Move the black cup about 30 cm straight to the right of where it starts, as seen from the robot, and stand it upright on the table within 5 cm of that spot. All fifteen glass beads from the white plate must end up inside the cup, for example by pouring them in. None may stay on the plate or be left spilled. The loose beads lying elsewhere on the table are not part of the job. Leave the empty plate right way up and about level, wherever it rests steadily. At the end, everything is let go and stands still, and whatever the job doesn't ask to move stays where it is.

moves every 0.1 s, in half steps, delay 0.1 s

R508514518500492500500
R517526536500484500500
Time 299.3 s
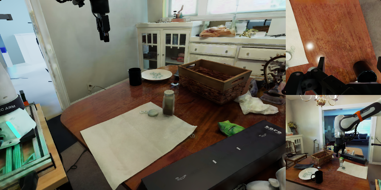C527 R453525434498600497459502591088e362428365

R527542558502474499489
R536552574502466499489
R540552578502466499492
R544552581500464500493
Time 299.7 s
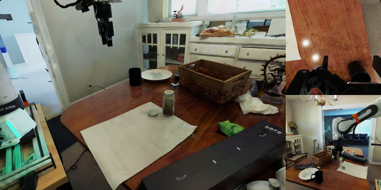C527 R455531440499600498449501586077e367428368

R545552585500464500493
R546548582500464500495
R547550584502462499493
R550552585501462497493
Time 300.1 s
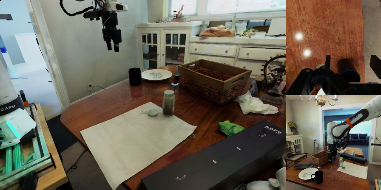C527 R459539451498600498436501577069e377429377

R549550583501462497495
R549552583501462497493
R550552585501462497493
R549550583501464497493
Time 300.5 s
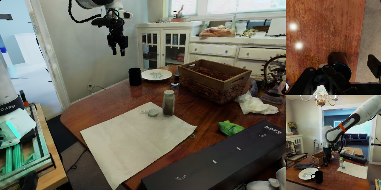C527 R463547461499600499423500564059e386432385

R548548581501464497493
R545544574501466497493
R542538567501470497495
R537532558501474497500
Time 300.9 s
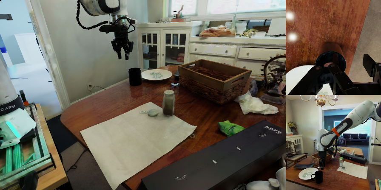C527 R468554471499600499414499551048e394436393

R532522547501480497500
R529516539500484496500
R527512534500486496500
R523510531500486496500
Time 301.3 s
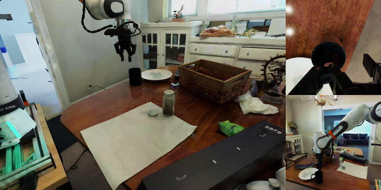C527 R471558477499600499410499544048e399440398

R521508528501486497500
R521508526501488497500
R521508526501488497500
R520508524501490497500
